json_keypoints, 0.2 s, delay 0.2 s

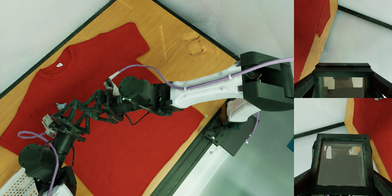R 361 17 178, 60 75 -28, -35 -7 -93, 68. L 395 33 164, 37 -92 -12, 36 2 93, 68. Camera 141 2 747, 20 -22 -95, -75 -66 0
{"right": {"points": [288.2, -72.3, 211.7, 376.1, 20.3, 219.3, 345.0, 14.3, 136.7]}, "left": {"points": [350.7, 143.4, 178.6, 410.9, 33.9, 205.5, 379.3, 31.7, 123.3]}}

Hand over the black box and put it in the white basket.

{"right": {"points": [288.1, -72.3, 211.6, 379.7, 21.1, 229.2, 341.1, 13.6, 126.6]}, "left": {"points": [350.5, 143.5, 180.3, 409.6, 34.0, 205.6, 380.3, 31.7, 127.9]}}
